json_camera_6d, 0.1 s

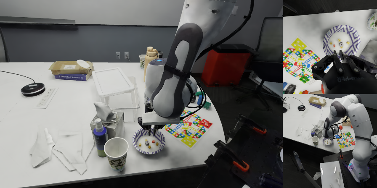R 47 175 701, -3 82 56, -100 2 -9, 19. Camera 590, 4 -83 -56
{"arm": {"position": [0.047, 0.175, 0.701], "rotation": [0.082, 0.565, -0.821, -0.996, 0.019, -0.087], "gripper": 0.019}}

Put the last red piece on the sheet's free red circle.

{"arm": {"position": [0.055, 0.186, 0.695], "rotation": [0.458, 0.509, -0.729, -0.888, 0.229, -0.398], "gripper": 0.019}}
